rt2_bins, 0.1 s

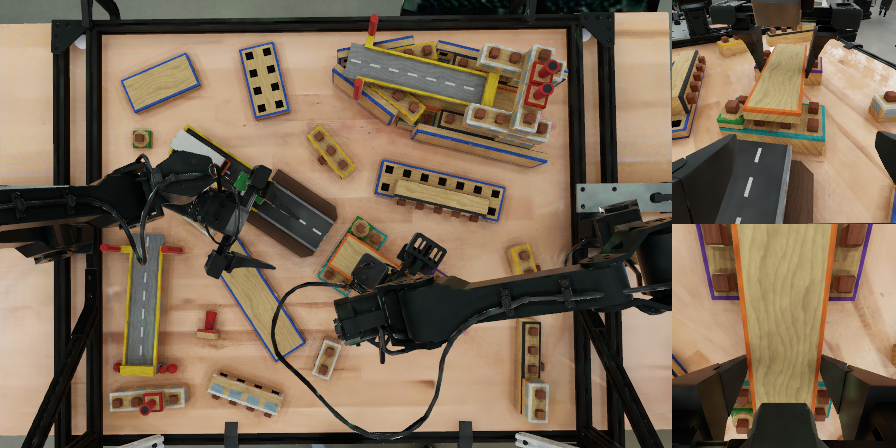R -89 -95 58, 2 4 -100, -83 55 0, 63. L -13 87 108, -43 -83 -35, -90 44 4, 79. Camera -3 -2 851, 2 0 -100, -1 -100 0

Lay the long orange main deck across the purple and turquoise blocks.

0 128 128 128 128 128 128 184 128 128 128 128 128 128 1
